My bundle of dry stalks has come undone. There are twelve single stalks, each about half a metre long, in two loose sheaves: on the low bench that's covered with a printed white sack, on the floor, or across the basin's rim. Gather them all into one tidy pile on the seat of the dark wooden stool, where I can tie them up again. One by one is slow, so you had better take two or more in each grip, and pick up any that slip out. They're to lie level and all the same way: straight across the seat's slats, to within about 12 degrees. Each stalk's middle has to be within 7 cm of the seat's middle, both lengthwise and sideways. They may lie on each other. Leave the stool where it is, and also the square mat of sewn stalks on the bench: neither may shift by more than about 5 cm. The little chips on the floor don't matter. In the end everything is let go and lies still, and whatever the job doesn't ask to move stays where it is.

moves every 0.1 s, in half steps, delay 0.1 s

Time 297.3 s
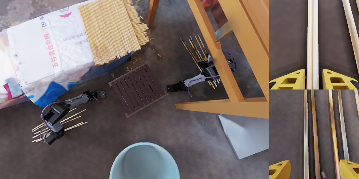C582 R660745354466565568590500544055 L327759184438574475464501593016

R495504496 L510530506506498492490
R495504496 L511530505506498492490
R493504495 L511530505506498492490
R495504496 L510530506506498490490
R495504496 L510530506506498490490
L510530506506498492490
L511530505506498492490
L511530505506498490490
L508530506506498492490
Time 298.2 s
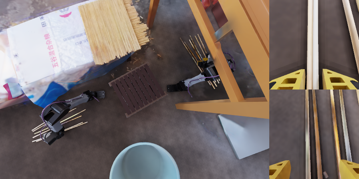C582 R659745354466565568590501544055 L327759184438574475464501593016

L510530506506498492490
R492514508493498497495 L510510506506498492490
R486526518485496494495 L510490506505498493490
R482544523480494490500 L510456513504500495490
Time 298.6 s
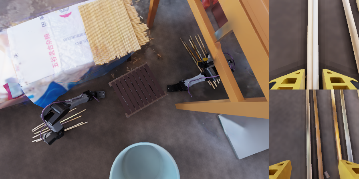C582 R659746354465566567589502545052 L327759184438574475464501593016

R485556531478494486500 L508422518503502497490
R497558523480498485500 L505380545502506501490
R509552519485502483500 L503346566498510506490
R518538514492504484500 L496322587493516512490
